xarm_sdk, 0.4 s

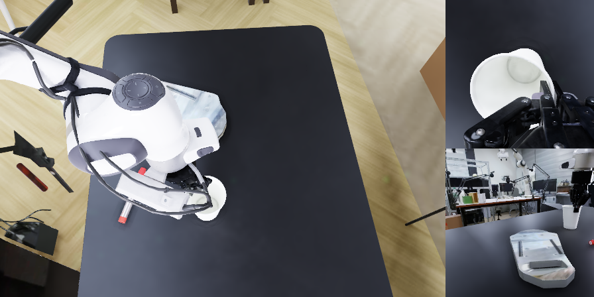R 593 75 98, 13 -7 -99, -86 50 -14, 6. Camera 649 -196 836, 3 45 -89, 100 -7 0
arm.set_servo_cartesian([593.4, 75.0, 98.2, -171.7, 0.1, -120.1])
arm.set_gripper_position(62)

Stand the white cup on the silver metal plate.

arm.set_servo_cartesian([589.3, 76.5, 151.6, -172.0, 0.1, -120.1])
arm.set_gripper_position(0)
